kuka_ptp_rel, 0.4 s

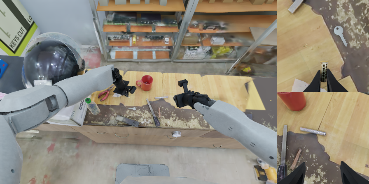R joints -16 -49 49 105 -69 -39 -31, 524 -177 175, 54 20 -82, 34 -94 0, 51. L joints 53 33 -88 -61 2 -7 60, 581 136 79, -17 -35 -92, -89 46 0, 9. Torso joints -36. Base. Head 0 62. Camera 162 62 892, 48 0 -88, 2 -100 1

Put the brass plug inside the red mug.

R: GRIP(51.5)
L: PTP_REL {A1 3.12, A2 -6.15, A3 3.76, A4 -0.50, A5 -2.26, A6 20.61, A7 3.01}
L: GRIP(0.0)
